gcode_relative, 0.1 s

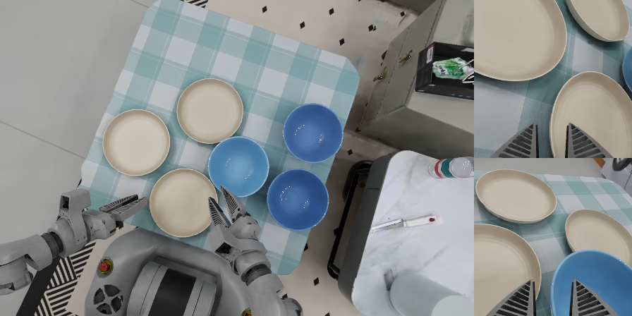R 488 -32 129, 49 55 -67, 86 -40 31, 38. L 402 179 68, 50 -38 -78, 14 -85 51, 29. Camera 526 -60 976, 9 2 -100, 32 -95 1

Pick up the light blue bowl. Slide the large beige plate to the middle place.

T1 G91 G1 X2.7 Y1.8 Z-10.0 A0.0 B0.0 C0.0 S38.9
T2 G91 G1 X0.5 Y-3.9 Z-4.6 A-0.1 B0.2 C-0.1 S29.3
